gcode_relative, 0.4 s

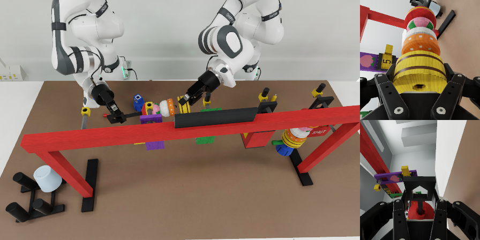R 558 -233 224, 80 60 4, -4 12 -99, 46. L 531 -11 248, 58 -76 -29, -40 5 -92, 72. Camera 1047 -42 876, -58 3 -81, 3 100 2

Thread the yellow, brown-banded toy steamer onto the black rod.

T1 G91 G1 X0.0 Y0.0 Z0.0 A0.0 B0.0 C0.0 S6.7
T2 G91 G1 X0.2 Y0.1 Z-0.1 A0.0 B0.0 C0.0 S31.5
